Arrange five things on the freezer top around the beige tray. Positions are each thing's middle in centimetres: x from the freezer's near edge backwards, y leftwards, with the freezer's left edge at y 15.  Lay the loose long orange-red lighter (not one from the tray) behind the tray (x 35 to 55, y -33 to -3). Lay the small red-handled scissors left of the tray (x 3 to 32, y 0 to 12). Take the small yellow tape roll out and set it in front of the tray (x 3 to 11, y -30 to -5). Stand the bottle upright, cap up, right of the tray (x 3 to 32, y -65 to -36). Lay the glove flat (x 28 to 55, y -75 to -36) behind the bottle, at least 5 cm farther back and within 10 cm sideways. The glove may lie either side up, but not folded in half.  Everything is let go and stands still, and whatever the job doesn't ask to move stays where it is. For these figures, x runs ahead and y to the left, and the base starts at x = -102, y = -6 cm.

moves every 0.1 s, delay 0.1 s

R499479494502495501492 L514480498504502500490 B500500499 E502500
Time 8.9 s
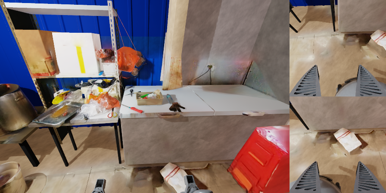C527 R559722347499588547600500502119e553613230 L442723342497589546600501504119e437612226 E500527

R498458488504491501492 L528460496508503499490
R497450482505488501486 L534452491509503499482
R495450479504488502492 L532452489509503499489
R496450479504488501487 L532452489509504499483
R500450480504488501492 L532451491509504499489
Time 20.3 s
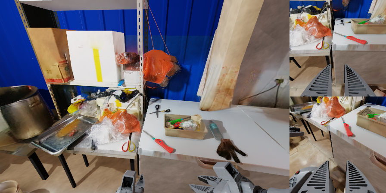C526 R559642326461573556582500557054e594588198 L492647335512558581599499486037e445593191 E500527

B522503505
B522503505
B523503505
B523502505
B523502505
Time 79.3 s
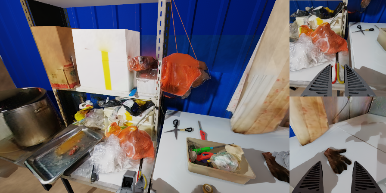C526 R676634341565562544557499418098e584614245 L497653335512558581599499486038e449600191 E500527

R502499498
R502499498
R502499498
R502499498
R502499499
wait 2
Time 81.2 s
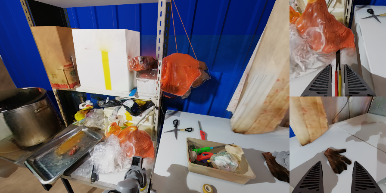C526 R677633340565562544556499417098e583614246 L498675357508570570599500488038e455614224 E500527

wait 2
L501501500
L501502500
L501502500
L501502501
hold
L501501501
L501501501
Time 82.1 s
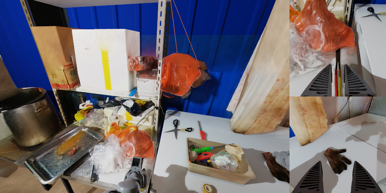C526 R677633340565562544556499417098e583614246 L499676357508571570599500488038e455614224 E500527

hold
L500501501
L500502501
L501502501
L501501500
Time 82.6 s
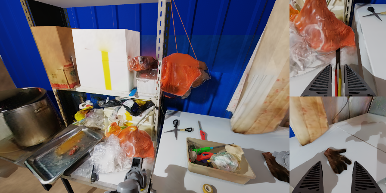C526 R677633340565561544556499417098e583614246 L499677357508571570599500488038e455614224 E500527

L500501500
L500502501
L500503500
L501502500
L501502500
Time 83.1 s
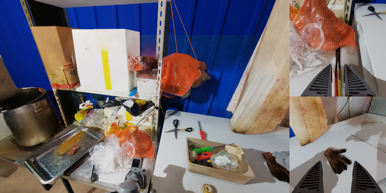C526 R677633340565561544556499417098e583614246 L499678357508571570599500488038e455614224 E500527

L500502500
L500500500
hold
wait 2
L500501500500500500493
L500502500500500500493
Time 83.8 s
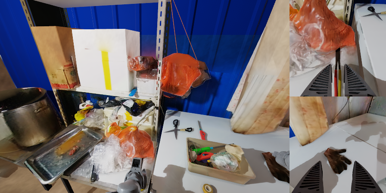C526 R677633340565561544556499417098e583614246 L499678357508570571599500488035e455614224 E500527

L500501500500500500484
L499501500500500500484
L499501500500500500485
L499501500500500500489
L499501500500500500493
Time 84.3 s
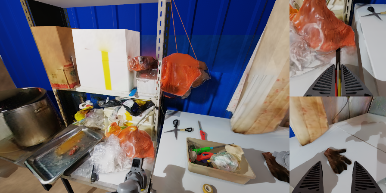C526 R677633340565561544556499417098e583614246 L499678357509570571599500488016e455614224 E500527

L499501500500500500494
L498500494500500501494
L497500488
L497500484
L496500484
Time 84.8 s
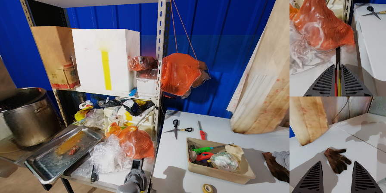C526 R677633340565561544556499417098e583614246 L499678354509570570599500488016e454613221 E500527

L496500484
L496500484
L496499484
L497499489
L496488483502499500490
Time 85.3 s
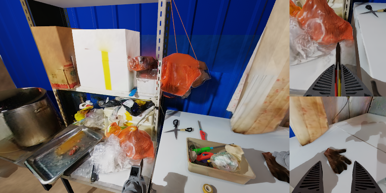C526 R677633340565561544556499417098e583614246 L498678347509571570599500488016e452611214 E500527

L494476475
L501462484504501499490
L508454496505502500490
L524457506504504500490
L536465510503506500490
